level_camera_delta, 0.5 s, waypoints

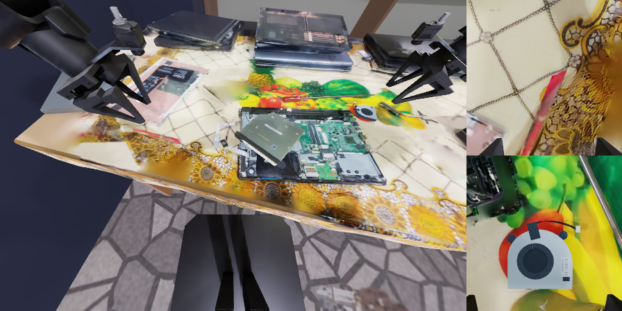R 437 215 325, -32 94 12, 36 0 93, 77. L -192 188 221, 35 94 3, 12 -1 -99, 57. Base. Camera 295, 0 87 50, 100 0 0

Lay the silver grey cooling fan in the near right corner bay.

R499567501501502500501 L500501499499500500501 B500500500
